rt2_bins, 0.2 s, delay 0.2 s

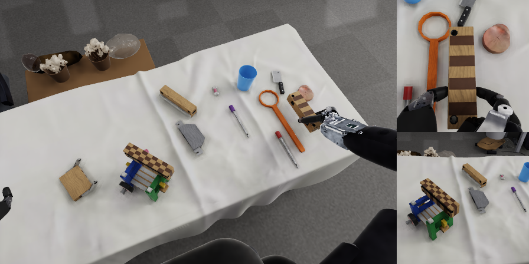R 365 -510 49, 50 0 -87, -1 -100 0, 37, tips 28 10 145, 17 70 142, 2 26 75, -14 30 76, -32 34 79. L 475 379 135, 79 -13 -60, 61 6 79, 37, tips -15 18 141, -5 78 137, 6 33 70, 22 35 69, 39 39 69. Camera 125 -7 764, 41 -18 -89, -39 -92 1

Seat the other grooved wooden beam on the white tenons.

0 129 139 131 124 128 143 255 128 128 128 128 128 128 128 128 128 128 128 128 128 128 128 126 112 131 126 133 123 150 128 128 128 128 128 128 128 128 128 128 128 128 128 128 128
